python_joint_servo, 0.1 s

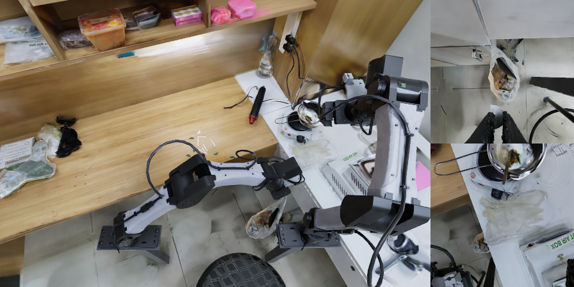R joints -14 78 100 -85 -5 -13, 276 -361 308, 45 -1 -89, -1 -100 1, 94. L joints -73 141 112 -33 -1 -1, 174 -244 3, 14 -43 -89, -95 -31 0, 9. Camera -162 17 857, 54 -1 -84, -1 -100 0
right.servo_j([-0.246, 1.361, 1.740, -1.485, -0.093, -0.227])
right.gripper.move(0.094)
left.servo_j([-1.268, 2.465, 1.957, -0.585, -0.011, -0.022])
left.gripper.move(0.009)

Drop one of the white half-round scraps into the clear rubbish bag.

left.servo_j([-1.278, 2.463, 1.971, -0.539, -0.005, -0.006])
left.gripper.move(0.006)
